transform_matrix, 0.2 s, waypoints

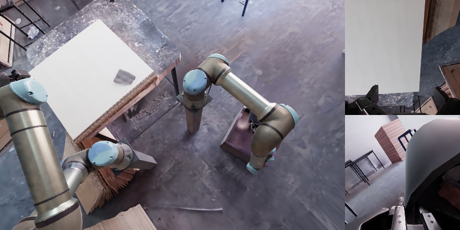R -330 -603 -381, 84 -49 -22, -53 -67 -52, 15. L 369 341 425, 50 0 -87, 1 100 1, 88. Camera -314 10 990, 30 -11 -95, -62 -78 -10
right matrix: -0.104 -0.529 0.842 -0.330 -0.554 -0.672 -0.491 -0.603 0.826 -0.518 -0.224 -0.381; gripper: 0.015
left matrix: -0.868 0.006 0.496 0.369 0.008 1.000 0.003 0.341 -0.496 0.006 -0.868 0.425; gripper: 0.088

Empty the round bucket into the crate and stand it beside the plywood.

right matrix: -0.152 -0.531 0.834 -0.334 -0.520 -0.674 -0.524 -0.601 0.840 -0.513 -0.174 -0.384; gripper: 0.000
